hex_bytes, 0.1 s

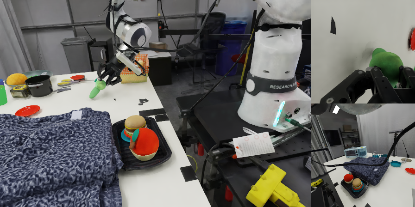R -277 354 884, -66 66 -36, -59 -75 -29, 26. Camera 416, -2 46 89, 100 5 0

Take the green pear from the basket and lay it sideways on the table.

7FD7E88027F47F580353F
